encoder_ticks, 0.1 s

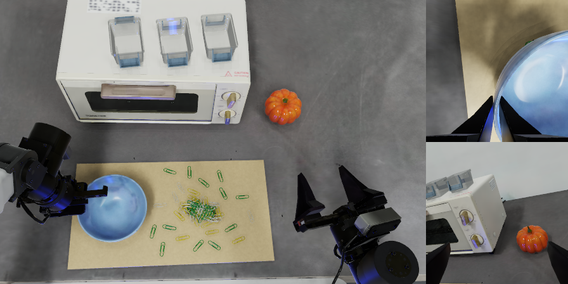R joints 8 2 10 -11 -9 18, 225 -244 197, 96 28 -7, 24 -92 -30, 88. L joints -18 81 49 -53 12 -19, 211 195 48, -2 -22 -97, 1 -97 22, 5. Camera -5 2 857, 41 -8 -91, -3 -100 7
2133,2075,2165,1928,1945,2249,88,1843,2972,2603,1439,2189,1831,5

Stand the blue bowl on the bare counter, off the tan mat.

2133,2075,2165,1928,1945,2249,88,1843,2968,2624,1410,2188,1831,0
